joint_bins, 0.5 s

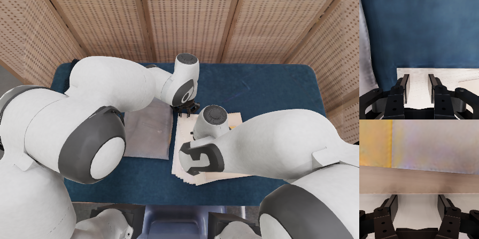R joints 6 14 17 -154 -1 168 56, 366 -74 21, -2 7 -100, -98 -21 1, 52. L joints -10 33 -15 -114 5 136 -74, 502 -2 25, -19 0 -98, 1 -100 0, 25. Camera 154 -17 858, 36 4 -93, 9 -100 -1

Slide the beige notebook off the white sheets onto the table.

124 127 125 128 130 127 128 156 128 128 128 128 128 128 128 76
